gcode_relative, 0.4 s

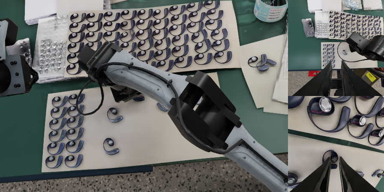R 349 122 19, 19 -14 -97, 27 -94 19, 24. L 271 292 311, 47 -2 -88, -1 -100 2, 24. Camera 7 -22 732, 41 16 -90, -4 -98 -20

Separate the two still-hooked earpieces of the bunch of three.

T1 G91 G1 X0.9 Y-0.1 Z13.1 A-0.3 B-0.4 C-0.2 S22.9
T2 G91 G1 X0.0 Y0.0 Z0.0 A0.0 B0.0 C0.0 S23.2
